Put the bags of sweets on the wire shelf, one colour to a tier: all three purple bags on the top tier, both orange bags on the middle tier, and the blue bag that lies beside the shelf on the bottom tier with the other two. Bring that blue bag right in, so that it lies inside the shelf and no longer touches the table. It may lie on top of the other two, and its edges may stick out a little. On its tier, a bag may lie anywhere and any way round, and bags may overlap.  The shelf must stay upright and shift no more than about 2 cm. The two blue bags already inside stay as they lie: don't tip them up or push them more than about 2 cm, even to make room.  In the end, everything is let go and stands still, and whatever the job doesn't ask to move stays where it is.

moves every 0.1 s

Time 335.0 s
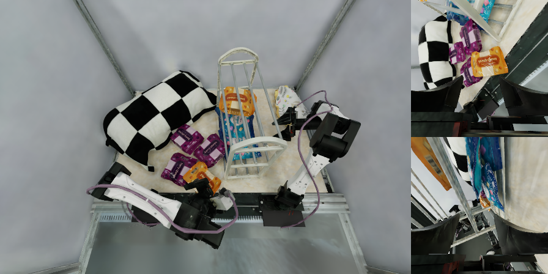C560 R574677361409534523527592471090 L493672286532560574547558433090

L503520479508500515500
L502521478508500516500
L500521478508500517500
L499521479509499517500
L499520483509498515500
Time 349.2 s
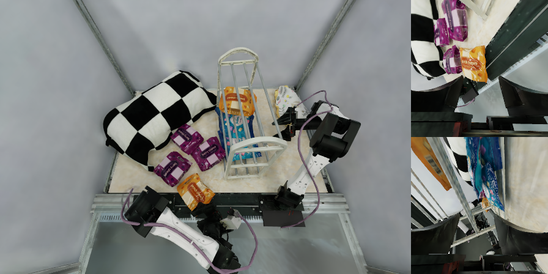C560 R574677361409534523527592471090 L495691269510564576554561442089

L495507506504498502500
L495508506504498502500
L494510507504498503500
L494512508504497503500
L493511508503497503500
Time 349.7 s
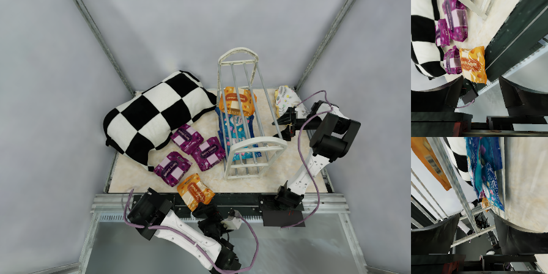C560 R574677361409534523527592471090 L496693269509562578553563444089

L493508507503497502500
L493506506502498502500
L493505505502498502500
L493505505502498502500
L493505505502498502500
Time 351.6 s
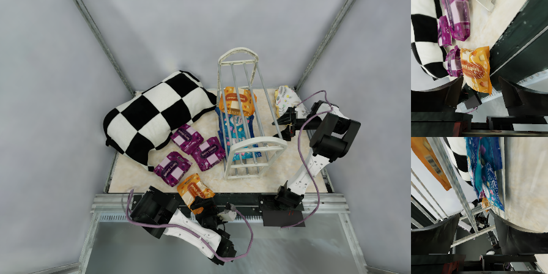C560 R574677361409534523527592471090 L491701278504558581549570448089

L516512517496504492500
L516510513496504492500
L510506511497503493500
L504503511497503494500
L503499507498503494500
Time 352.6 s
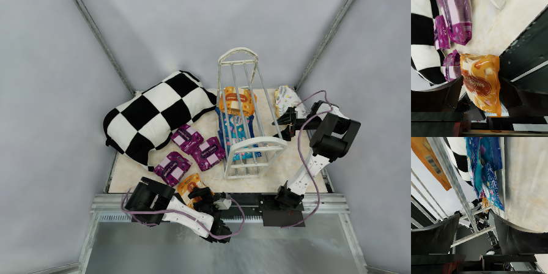C560 R574677361409534523527592471090 L487706288505559581549569447087

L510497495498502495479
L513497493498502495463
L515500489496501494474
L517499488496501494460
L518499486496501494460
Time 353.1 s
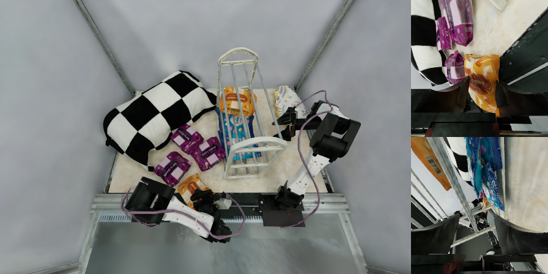C560 R574677361409534523527592471090 L488705289505558581548570447055

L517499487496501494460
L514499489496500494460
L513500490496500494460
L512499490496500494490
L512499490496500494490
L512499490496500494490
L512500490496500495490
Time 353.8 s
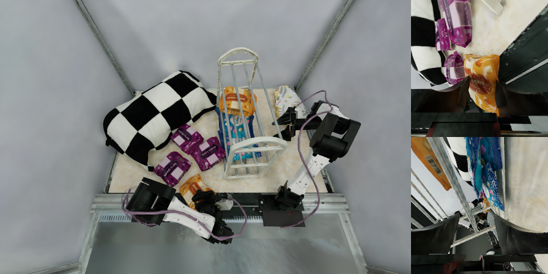C560 R574677361409534523527592471090 L489705288506558581549569447055

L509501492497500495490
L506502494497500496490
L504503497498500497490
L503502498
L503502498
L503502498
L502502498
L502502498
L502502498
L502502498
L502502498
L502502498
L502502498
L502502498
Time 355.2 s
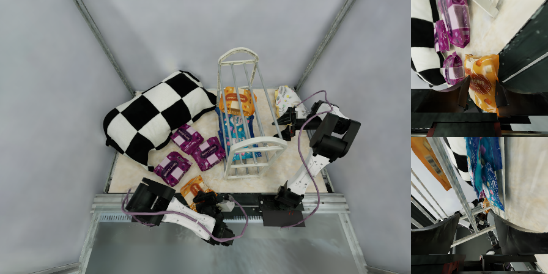C560 R574677361409534523527592471090 L491704286508559580549568445054

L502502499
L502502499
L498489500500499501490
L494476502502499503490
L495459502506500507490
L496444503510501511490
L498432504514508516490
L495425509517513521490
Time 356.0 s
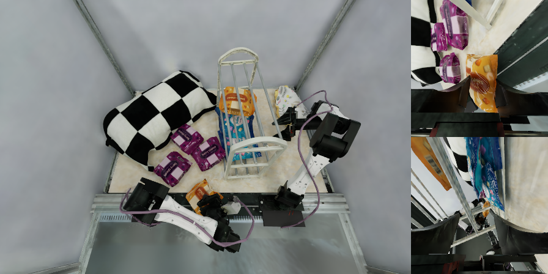C560 R574677361409534523527592471090 L499695280513563577558558443052

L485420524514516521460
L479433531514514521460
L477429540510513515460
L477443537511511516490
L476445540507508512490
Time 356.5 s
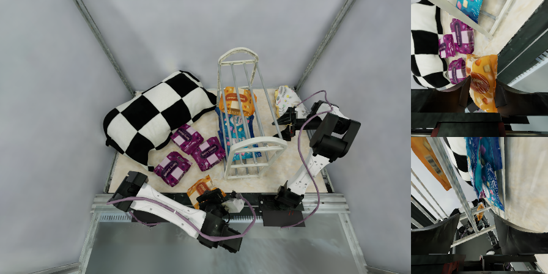C560 R574677361409534523527592471090 L500679282522566572555553435051

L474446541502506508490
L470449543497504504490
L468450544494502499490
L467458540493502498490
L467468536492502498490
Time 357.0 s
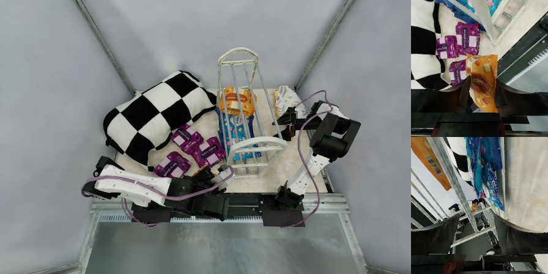C560 R574677361409534523527592471090 L495663293532573561565530430051

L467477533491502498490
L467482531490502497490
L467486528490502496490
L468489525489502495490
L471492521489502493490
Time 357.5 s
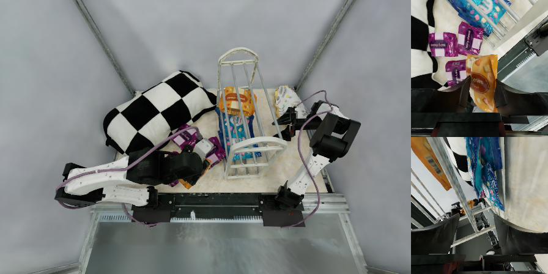C560 R574677361409534523527592471090 L486652304544575550574501433051

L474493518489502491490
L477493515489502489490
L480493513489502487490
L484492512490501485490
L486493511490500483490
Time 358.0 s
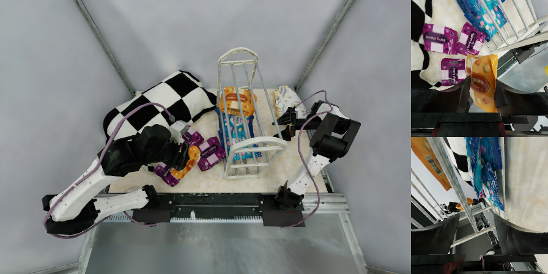C560 R574677361409534523527592471090 L476647312555570545579473445051

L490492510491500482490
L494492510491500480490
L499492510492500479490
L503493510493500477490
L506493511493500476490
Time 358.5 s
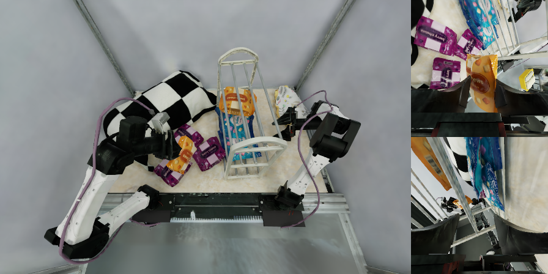C560 R574677361409534523527592471090 L471645319565559547576447461051

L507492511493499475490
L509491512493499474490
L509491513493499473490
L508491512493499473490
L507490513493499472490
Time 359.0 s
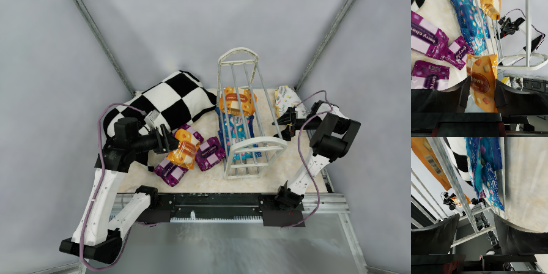C560 R574677361409534523527592471090 L471645326575543551560424476051

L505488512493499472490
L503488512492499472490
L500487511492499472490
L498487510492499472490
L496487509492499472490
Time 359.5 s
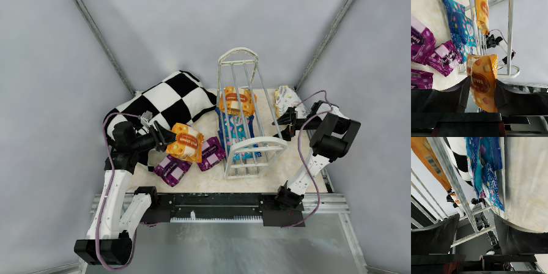C560 R574677361409534523527592471090 L469645332580523555534406491051

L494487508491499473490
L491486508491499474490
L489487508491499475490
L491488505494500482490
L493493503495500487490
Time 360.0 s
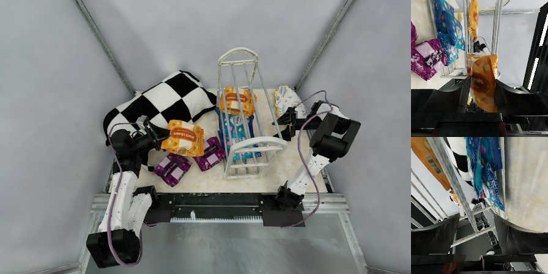C560 R574677361409534523527592471090 L466642336581505558505400502050

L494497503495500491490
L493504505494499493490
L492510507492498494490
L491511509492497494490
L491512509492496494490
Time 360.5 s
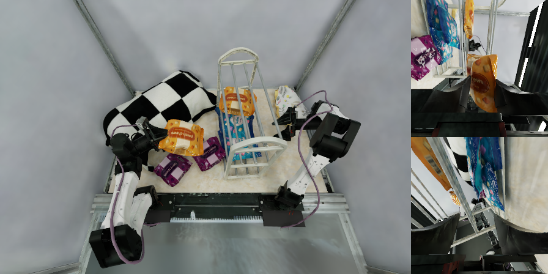C560 R574677361409534523527592471090 L464642335582500557496400506050

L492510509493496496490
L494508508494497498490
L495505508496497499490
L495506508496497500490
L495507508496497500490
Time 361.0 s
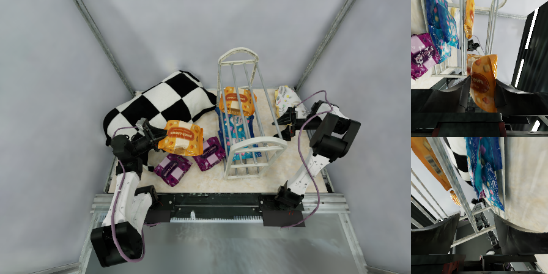C560 R574677361409534523527592471090 L464642335582499557493401508050

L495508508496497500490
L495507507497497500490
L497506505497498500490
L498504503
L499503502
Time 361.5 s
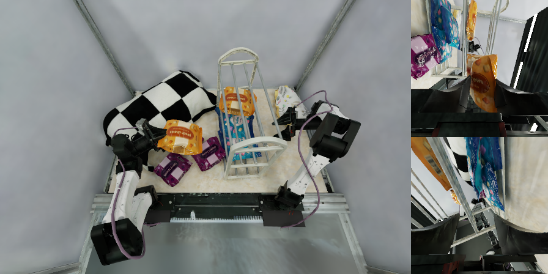C560 R574677361409534523527592471090 L463644337581500559492401511050

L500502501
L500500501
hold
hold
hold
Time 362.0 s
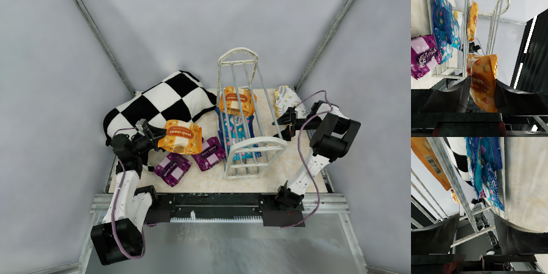C560 R574677361409534523527592471090 L462644338580501559492401512050

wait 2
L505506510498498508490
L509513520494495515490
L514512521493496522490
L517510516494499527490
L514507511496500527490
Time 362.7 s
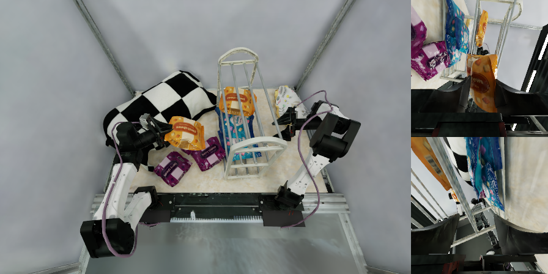C560 R574677361409534523527592471090 L467647344577520561510402518050

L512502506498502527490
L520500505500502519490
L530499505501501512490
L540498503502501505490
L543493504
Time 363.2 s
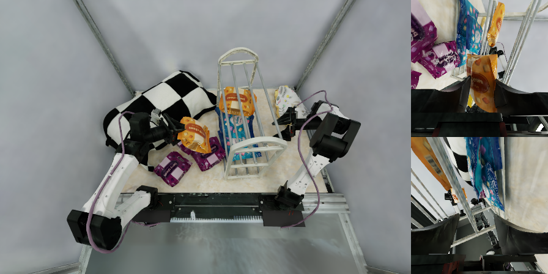C560 R574677361409534523527592471090 L478651344572539557533408522050

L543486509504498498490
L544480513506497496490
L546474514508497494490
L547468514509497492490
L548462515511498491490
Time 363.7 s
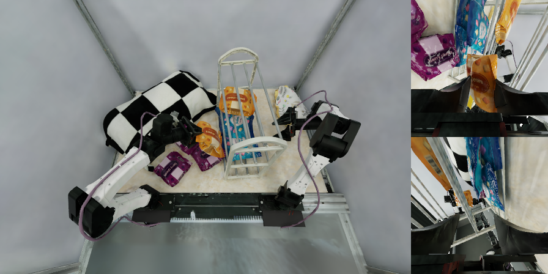C560 R574677361409534523527592471090 L493657343571547553539412526050

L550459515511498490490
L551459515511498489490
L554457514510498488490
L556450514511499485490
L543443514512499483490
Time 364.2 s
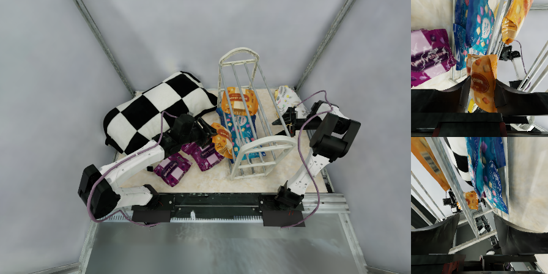C560 R574677361409534523527592471090 L510662345566553553546416528050

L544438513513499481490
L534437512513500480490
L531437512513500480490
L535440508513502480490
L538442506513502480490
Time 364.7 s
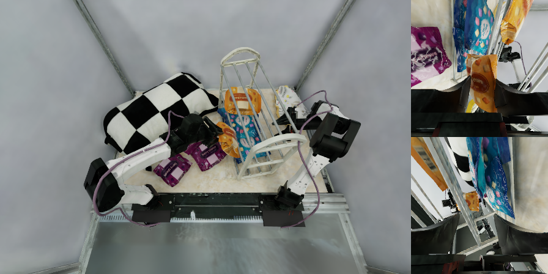C560 R574677361409534523527592471090 L514662346565553554546416528050

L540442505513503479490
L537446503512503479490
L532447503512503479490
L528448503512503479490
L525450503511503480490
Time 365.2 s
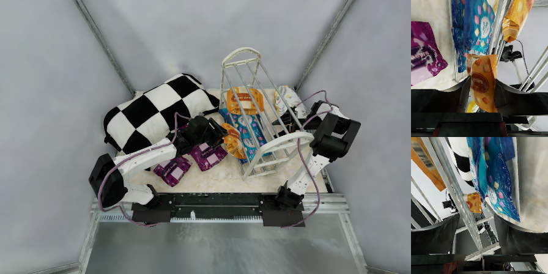C560 R574677361409534523527592471090 L520664345565553554546415527050

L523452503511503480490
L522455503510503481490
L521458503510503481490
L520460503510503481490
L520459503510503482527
